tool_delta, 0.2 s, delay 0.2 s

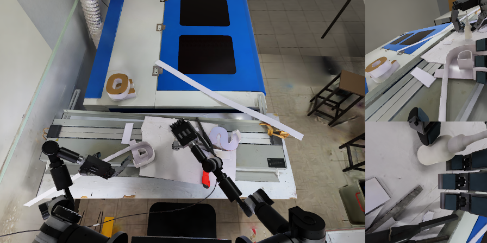R -31 1211 518, 0 100 0, -9 0 -100, 27, tips -111 -66 130, -107 -110 130, -73 -115 127, -51 -134 119. L -420 1153 395, 3 40 92, 100 -1 -2, 114, tips -112 41 144, -161 175 130, -136 196 130, -109 215 122. Camera 1273, 1 88 47, 100 -1 0

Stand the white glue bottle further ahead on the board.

R494479499500500500498t500500500i500500500m500501500r500500500 L495498506521485482485t500505498i513486505m513485505r513484505
